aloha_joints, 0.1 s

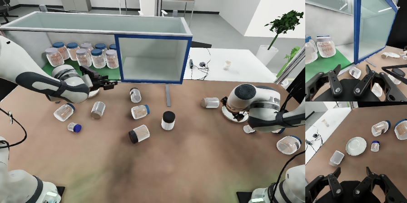R joints 4 -12 13 -157 -61 153 132, 445 -448 171, 44 -33 -84, -83 -51 -23, 88. L joints -58 -3 39 -141 -145 145 157, 572 276 285, 73 -62 -29, -64 -77 3, 87. Camera -144 34 822, 71 -1 -71, 2 -100 3
[-1.017, -0.059, 0.674, -2.452, -2.527, 2.535, 2.734, 0.99, 0.068, -0.218, 0.226, -2.735, -1.069, 2.668, 2.309, 1.00]

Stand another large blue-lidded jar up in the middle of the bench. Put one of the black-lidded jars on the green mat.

[-1.042, 0.011, 0.652, -2.457, -2.522, 2.477, 2.725, 1.00, 0.041, -0.246, 0.120, -2.762, -0.926, 2.709, 2.200, 1.00]
